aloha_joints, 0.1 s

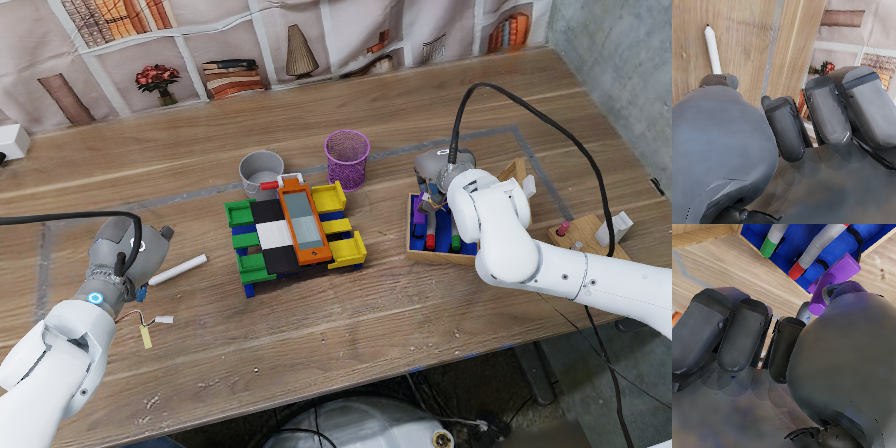R joints -29 -54 -54 -125 -59 -61 54, 551 -219 106, 6 -4 -100, -92 39 -7, 13, tips -31 -158 224, -28 -178 225, -10 -145 131, 11 -149 125, 27 -153 115. L joints 79 66 -8 -133 70 -4 -25, 510 259 182, 48 25 -84, 83 -45 34, 34, tips -29 144 235, -29 185 235, -4 146 139, 19 148 135, 33 153 123. Camera 48 86 875, 53 -15 -83, -27 -96 0
[1.379, 1.145, -0.142, -2.316, 1.228, -0.076, -0.432, 0.36, -0.029, 0.144, 0.235, -0.029, 0.185, 0.235, -0.004, 0.146, 0.139, 0.019, 0.148, 0.135, 0.033, 0.153, 0.123, -0.499, -0.944, -0.947, -2.190, -1.036, -1.060, 0.951, 0.13, -0.031, -0.158, 0.224, -0.028, -0.178, 0.225, -0.010, -0.145, 0.131, 0.011, -0.149, 0.125, 0.027, -0.153, 0.115]

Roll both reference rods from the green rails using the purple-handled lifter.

[1.379, 1.145, -0.142, -2.316, 1.228, -0.076, -0.432, 0.37, -0.029, 0.144, 0.235, -0.029, 0.185, 0.235, -0.004, 0.146, 0.139, 0.019, 0.148, 0.135, 0.033, 0.153, 0.123, -0.526, -0.951, -0.919, -2.196, -1.030, -1.049, 0.944, 0.00, -0.031, -0.158, 0.224, -0.028, -0.178, 0.225, -0.010, -0.145, 0.131, 0.011, -0.149, 0.125, 0.027, -0.153, 0.115]
